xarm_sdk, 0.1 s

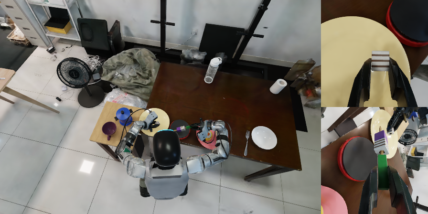R 262 -189 154, 22 82 -53, 59 33 74, 15. L 339 29 61, 28 -76 -59, -89 -44 13, 23. Camera -149 32 1163, 49 -3 -87, -6 -100 0
right.set_servo_cartesian([261.7, -188.5, 153.6, 125.8, -24.1, 148.8])
right.set_gripper_position(157)
left.set_servo_cartesian([338.9, 29.1, 61.4, 167.2, -52.8, -53.5])
left.set_gripper_position(243)

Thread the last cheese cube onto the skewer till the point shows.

right.set_servo_cartesian([261.8, -190.9, 154.2, 126.3, -23.8, 148.4])
right.set_gripper_position(0)
left.set_servo_cartesian([287.7, 9.0, 71.2, 159.5, -62.5, -65.6])
left.set_gripper_position(0)
